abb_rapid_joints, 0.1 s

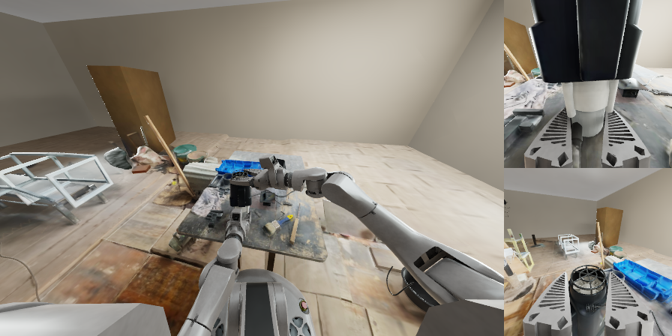R joints -50 -40 -27 -122 44 -41 14, 434 80 268, 54 79 -29, 83 -56 1, 92. L joints 91 -3 18 -108 4 21 13, 430 77 30, 93 -6 -37, -7 -100 0, 78. Base. Camera -119 25 632, 87 -1 -50, -1 -100 0
T_ROB_R: MoveAbsJ [-50.3,-39.6,-27.5,-122.5,44.0,-40.8,13.5], vmax, fine, tool0;
T_ROB_R: g_MoveTo 92.3;
T_ROB_L: MoveAbsJ [90.5,-3.0,18.0,-108.3,4.4,20.6,13.1], vmax, fine, tool0;
T_ROB_L: g_MoveTo 77.9;
Set_base [0.0,0.0,0.0];

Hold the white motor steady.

T_ROB_R: MoveAbsJ [-50.9,-39.6,-28.0,-121.8,43.3,-39.5,13.8], vmax, fine, tool0;
T_ROB_R: g_MoveTo 81.2;
T_ROB_L: g_MoveTo 70.1;
